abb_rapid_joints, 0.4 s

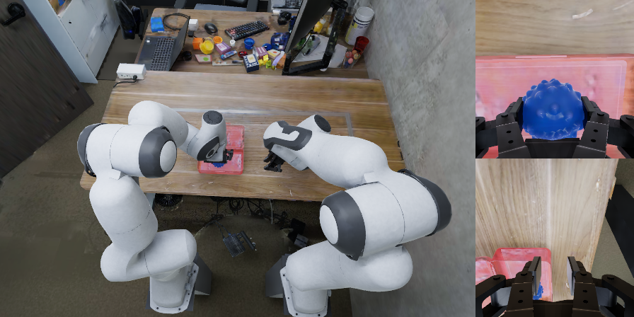R joints 19 -8 -5 -154 44 145 21, 396 -102 150, 1 43 -90, -100 0 -2, 27. L joints 15 20 -28 -141 23 156 101, 455 109 41, 0 0 -100, 0 100 0, 51. Camera -111 7 1143, 47 1 -88, 4 -100 0
T_ROB_R: MoveAbsJ [18.9,-7.9,-5.4,-154.3,44.3,145.2,20.9], vmax, fine, tool0;
T_ROB_R: g_MoveTo 26.8;
T_ROB_L: MoveAbsJ [14.7,19.8,-28.3,-140.5,23.2,156.1,101.4], vmax, fine, tool0;
T_ROB_L: g_MoveTo 50.8;

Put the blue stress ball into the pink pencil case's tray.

T_ROB_R: g_MoveTo 27.0;
T_ROB_L: MoveAbsJ [14.1,20.7,-27.9,-138.9,23.7,155.5,101.1], vmax, fine, tool0;
T_ROB_L: g_MoveTo 10.9;
